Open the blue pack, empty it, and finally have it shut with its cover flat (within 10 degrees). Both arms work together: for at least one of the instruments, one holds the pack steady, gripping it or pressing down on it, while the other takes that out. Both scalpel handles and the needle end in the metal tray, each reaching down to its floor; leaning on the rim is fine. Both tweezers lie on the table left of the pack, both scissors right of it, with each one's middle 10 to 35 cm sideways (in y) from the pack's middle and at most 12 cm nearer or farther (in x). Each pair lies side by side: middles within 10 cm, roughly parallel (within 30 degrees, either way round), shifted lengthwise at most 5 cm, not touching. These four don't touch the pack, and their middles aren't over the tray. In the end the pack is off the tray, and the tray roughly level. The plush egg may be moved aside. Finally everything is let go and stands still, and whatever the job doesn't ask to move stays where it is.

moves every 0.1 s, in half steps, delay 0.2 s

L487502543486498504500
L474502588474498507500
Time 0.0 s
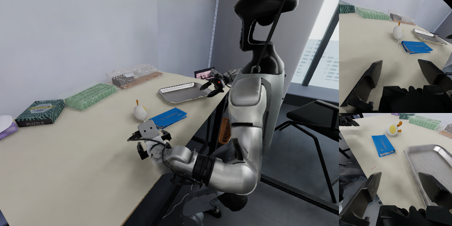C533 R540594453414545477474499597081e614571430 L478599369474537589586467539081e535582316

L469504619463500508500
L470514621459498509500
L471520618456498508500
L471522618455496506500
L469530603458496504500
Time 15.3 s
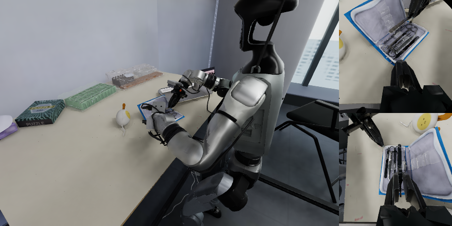C533 R496601424444566450434502575008e566579436 L485608400504566575600496498000e513577328

R527482528500516500492 L499494517488514507514
R556466557500530500492 L498490532479528515514
R573450575500538500492 L500498538468536520511
R575442574499540503492 L503510531463536520500
R564450578499540503492e565478531 L503510531461536521500
R555462583499540503492e561476526 L500510531461536521500
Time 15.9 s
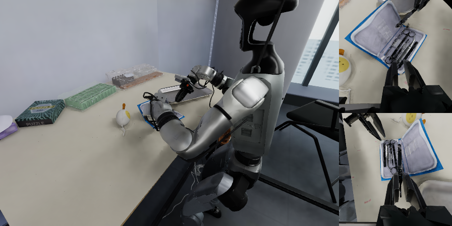C533 R505596435438567460448502585008e573579439 L485603407509573568598505481013e507572335

R532484591498546504492 L498510532462534523500
R514502597496552505492 L495508531462536523500
R498522611497556502492 L492504533463536525500
R489538621499558498492 L489502532463536525500
R482546625499558498492 L489508528466532525500
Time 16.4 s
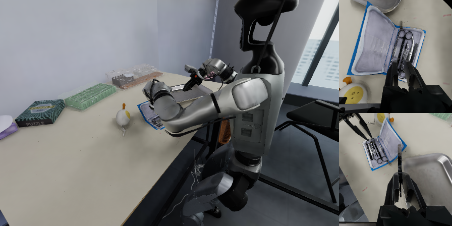C533 R514592457426566485482503598008e580576442 L487601419513589543585513449013e501563353

R483550623501558497492 L490512525470530523500
R484558594501544497492 L493528516479518515500
R486566562500528496492 L496540509489506509500
R494564532501512497492 L494532501494500506500
R498558515 L493516500496498505500
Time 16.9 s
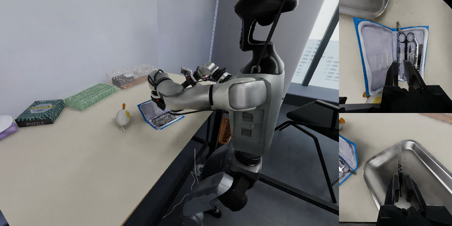C533 R510602479426566511518503598008e573577441 L488604425509596526572512431013e502557367

R499542505 L492506498
R498530501 L493502500
R500516500 L495500499
R500508500 L495500499
R500504500 L495498499
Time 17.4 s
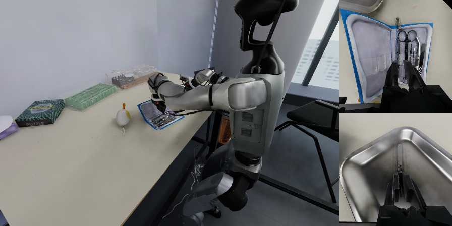C533 R509610481426566513520503598008e572578439 L488606425508597525572511432013e503558368

R500504500
hold
hold
hold
hold
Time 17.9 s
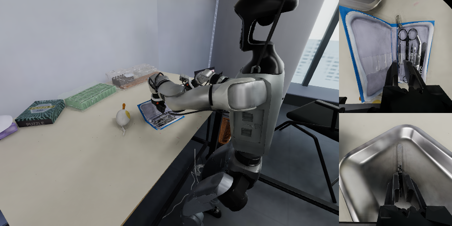C533 R510611481426566513520503598008e572578439 L487606425507597524572512432013e503558369

R499500498500500500514 L498516501500504500500
R499500498500500500509 L495530503500506500500
R499482498500500500506 L497534502
R499466498 L496532498
R509440492 L497520495
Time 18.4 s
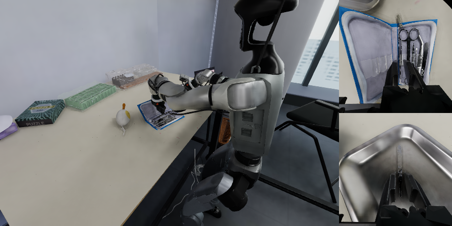C533 R510611481427567514521503598017e572578439 L487609426507597524570512430013e504559370

R518422487502498499500 L500512496
R516444488 L500506496
R510476494 L501506495
R505500497 L502506496
R505500501 L502506496
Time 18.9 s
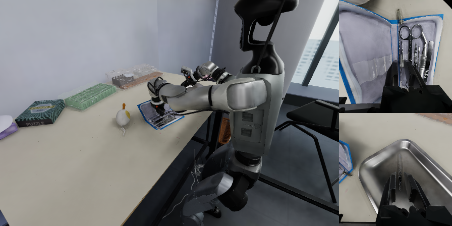C533 R511599479426566513519502598017e573576441 L487611426507597524570513430013e505560370

R504500502 L501504497
R504500502
R504502502
hold
hold
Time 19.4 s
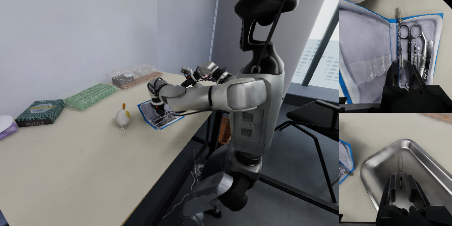C533 R511599479427567513519502598017e574576441 L487611426507597524570512430013e505560370

hold
hold
R509498462500482496500 L500502500500500500487
R519498423501464490500 L500502500500500500487
R522500390501450486500 L500488500500500500494
R520500378499446487500 L500476500500500500494
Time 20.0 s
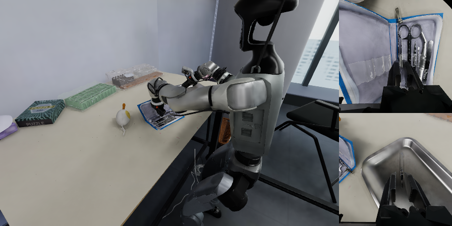C533 R514599475428569508511501599017e576577441 L487612426507597524570512430007e505560370

R520504375498446485500 L501450502502500499494
R523506376498448485500 L500426504
R515504416499466491500 L501440506
R507504458498484497500 L504468507
R503502489 L507488508
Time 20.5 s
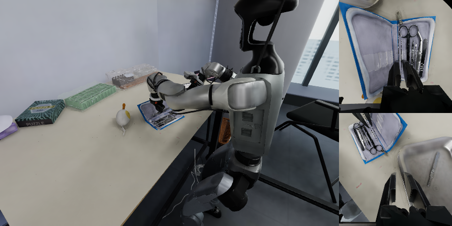C533 R518600450437576483474501597017e583577441 L486603425505597523570513430007e503557369

R501502497 L504488507
L504488507
L502488508
L500492504
L499496503
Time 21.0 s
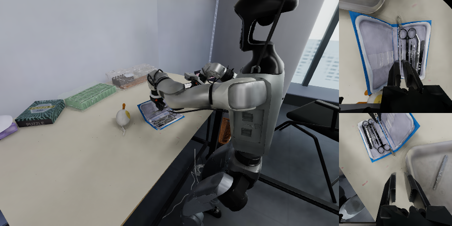C533 R518600448437576482473501596017e583577441 L486602425507597524570512430007e503556368

hold
hold
hold
hold
R500500500500500500493 L500500458500494500494
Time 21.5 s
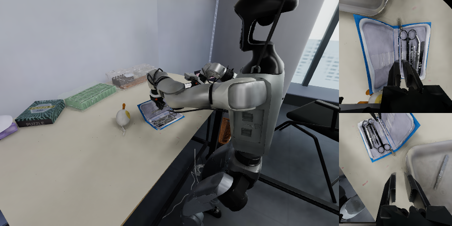C533 R518600448438576481473501596017e582577442 L486602425507597524570513430007e502556365

R500500500500500500493 L502502415498488501494
R469500465503488493500 L506502386500484500494
R439500430508474486500 L519500393502488499494
R419504404511466479500 L517498394503488501494
R423514404512466474500 L515496393503488501494e509488387
R426518405512466474500 L511504407504490500494e517486401
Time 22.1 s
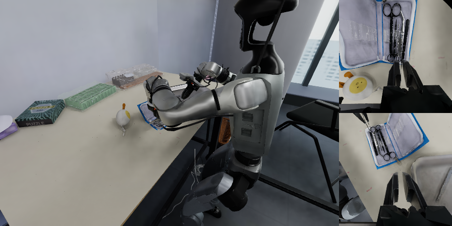C533 R508598438443579475460500592010e572574441 L485603401504597523578511439007e499558345

R425518407515466475500 L511514418504490500494
R428520413516468476500 L513534448
R429520421514468477500 L507544465
R451536450510482485500 L504538488
R469550476506492491500 L499528494
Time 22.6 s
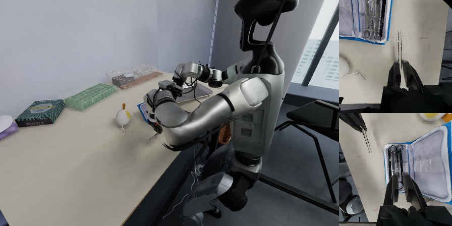C533 R490599415464588470437501578010e550567435 L487608384502597524582512444007e502557328

R487538494 L495516496
R490514499 L501512495
R493500504 L500508493
R496496500 L500508493
R496496500 L500508493
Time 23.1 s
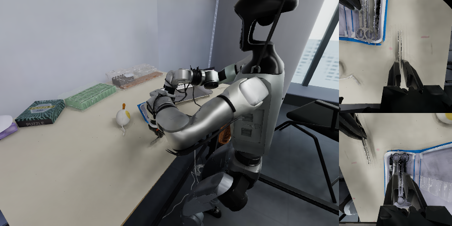C533 R487606412469590470435503576010e543565428 L487610385502597526582513444007e503559327

R496496500 L500508493
R496496500 L499506494
R497496499 L498504497
R497496499
hold
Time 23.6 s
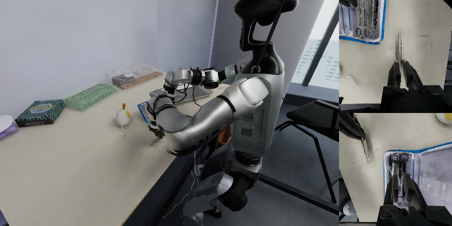C533 R487606412469590470435502576010e543565428 L487611384502597525582513444007e504559327

hold
hold
hold
R500512500 L500500500499500498514
R498524501 L502500499500500500510
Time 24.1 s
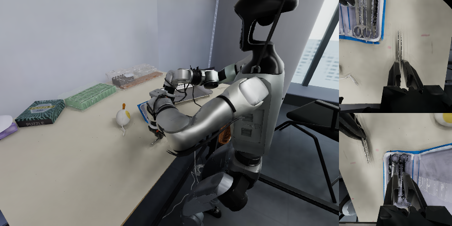C533 R487606412468590471434502576010e543565428 L487611384502597525582513444007e504559327

R498530501 L503478501500500500508
R499528503 L501456502
R501522502 L499440503
R501518502 L502436503
R501512502 L504458502
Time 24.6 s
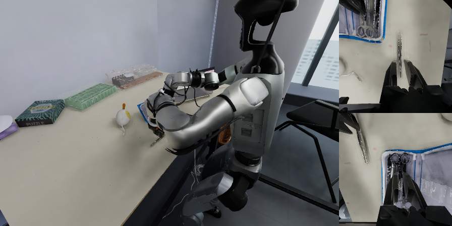C533 R486610412468590471434501575010e544567427 L486606383500597524582514444016e503557327

R501506502 L504478502
R503504501 L504494502
R504504502 L501494502
R503504501 L501494502
R503504501 L501494502
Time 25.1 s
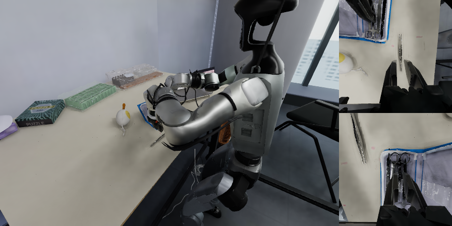C533 R486611412468590471434501575010e544567427 L487601383501597524582513444016e503554326

R503504501 L501496502
R503504501
R503504501
R503504501
hold
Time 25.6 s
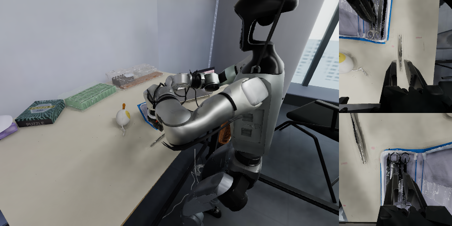C533 R486611412468590471434501575010e544567427 L487601384502597525582513444016e503554326

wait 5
R501504502
R501506502
R501506502
R503506501
R503504501
R503506501
R503506501
R503504501
R503506501
R503504501
R503504501
R503504501
R503504501
R503504501
R503504501
R503504501500502500491
R503504501500502500491
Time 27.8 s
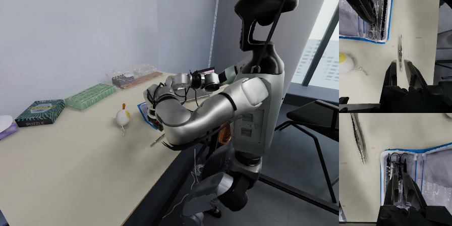C533 R486611412468590470434501575009e544568427 L487601384502597525582513444016e503554326

R503504501499500498495
R503504501498500497495
R503504501500500496495
R503492501
R503480501
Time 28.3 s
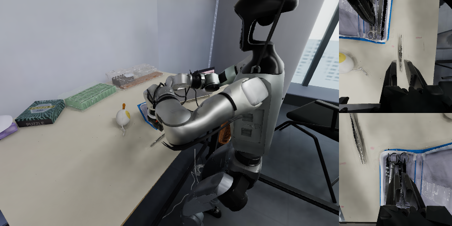C533 R486611412467590470434500575005e544567427 L487601384502597525582513444016e503554326

R503454501
R497428499
R492438495
R493464492
R494484494
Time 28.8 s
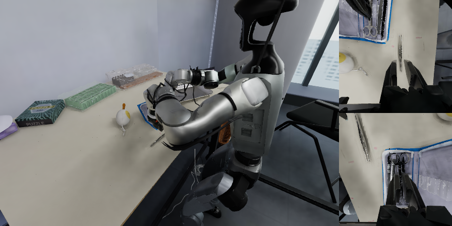C533 R487604413469591472435502576005e543565428 L487601384502597525582513444016e503554326

R493486497
R493486497499498505495
R492484495500498507495
R493488497
R495492499
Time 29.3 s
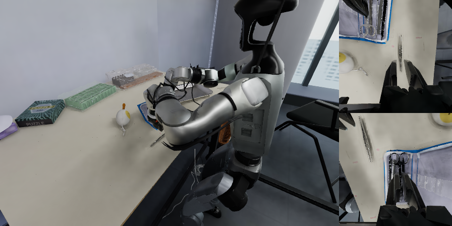C533 R487604412469591471435502576005e543564428 L487601384502597525582513444016e503554326

R497496502
hold
hold
hold
R529500529500506500495
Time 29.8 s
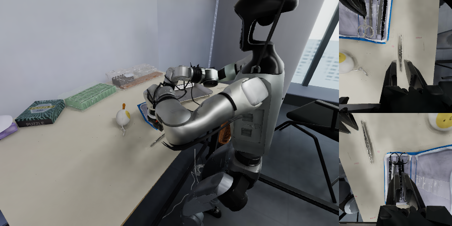C533 R486602412468590471435501576005e545564431 L487601384502597525582513444016e503554326

R559502555500512500495
R580500573500518500495
R579496564500516500495
R578494567499516503495 L508498544495510496500
R578494570499516503495 L519496589492518491500
R578494570499516503495 L525502614487522489500
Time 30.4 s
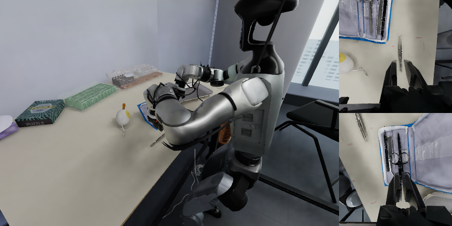C533 R502603428466591476445502583005e558567440 L487600386503597526581512443016e502554331

R575492569499518503495 L518510603481516488500
R565504561498514504495 L517512597482516490500
R556512553498512504495e571498513 L514514592483516492500
R537528538499506503495e553504503 L510532559488510496500e516490579
R526540527 L504546530493504500500e513498544
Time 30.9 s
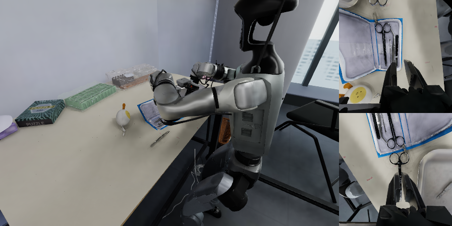C533 R519605443463591480456501590005e574569447 L495600413516597517570501429016e499556354

R509538511 L503556505
R504528507 L508556505
R502514503 L503544501
R505510504 L500530500
R505506504 L500514500
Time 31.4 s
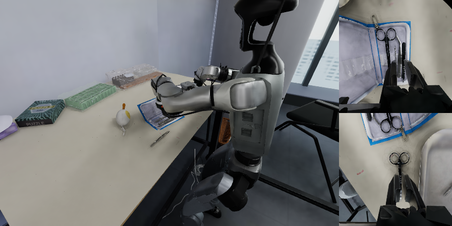C533 R521611446462590480456501590005e580570446 L496610417517598514570499428016e501557363

R505506501 L502508499
R505506501 L503504501
R505506501 L503504501
R503504501 L503504501
L502504499
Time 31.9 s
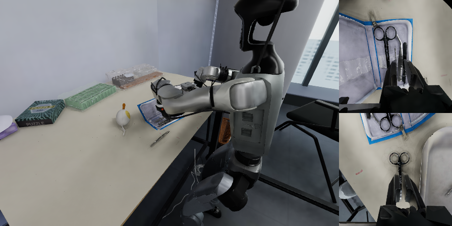C533 R522611446462590480456501590005e580571446 L495611417517598515570499428016e501559363

hold
hold
hold
hold
hold
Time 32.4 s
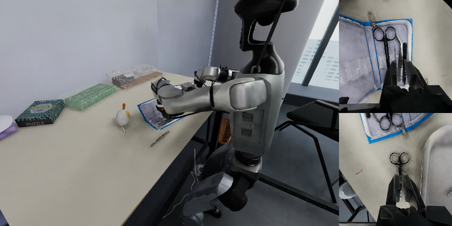C533 R522612446462590480457502590005e581571446 L496612417516598514569499428016e501559363

R501500502500500500514 L502502499500498500484
R501500502500500500512 L503500498500500500484
R500478500500500500509 L503488498500498500491
R500456500 L501476497499500498491
R499440498 L500450500500500500491
R501438497 L498426504
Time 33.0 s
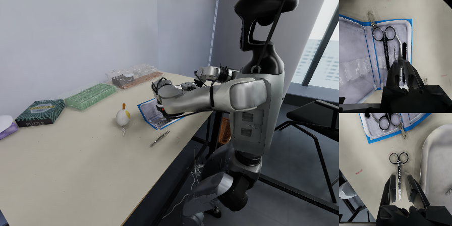C533 R522609447462591481457501590016e580570447 L496611416516598513569498428010e501558363

R501460495 L500442504
R502482496 L503468505
R501496495 L503486505
L500488504
L499488505
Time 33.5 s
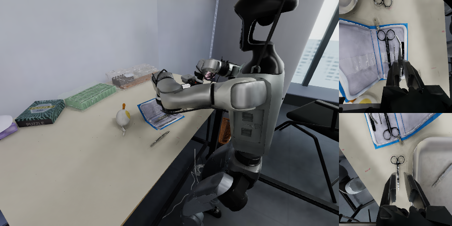C533 R522601447462590481457501590016e579565449 L495603416515598512569499428010e500554363

L499490505
L499494503
hold
hold
hold
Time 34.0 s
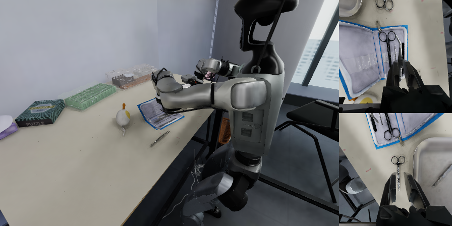C533 R522601447462590481457501590016e579565449 L495602416515598514569499428010e499553360

hold
L500500462500494500491
L502502422500486500491
R469500476500492500500 L503504393499482498491
R439500450502484499500 L514502396501484497491
R421506431501478495500 L513502398502486499491
R425514431504478491500 L513502398502484499491
